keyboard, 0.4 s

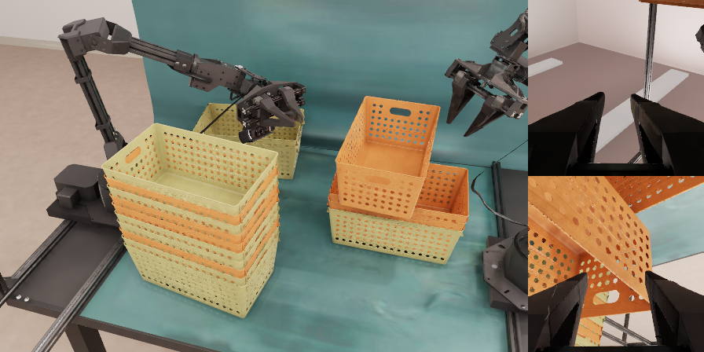R 358 490 797, -44 89 -11, 53 16 -83, 38. L 43 486 821, 58 7 -81, 81 0 58, 17. Camera 807, -2 60 80, 100 4 0

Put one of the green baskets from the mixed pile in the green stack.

R> a17 r12 w12 i2 q15 l5 z3 L> a21 r21 s17 i11 e9 l8 z6
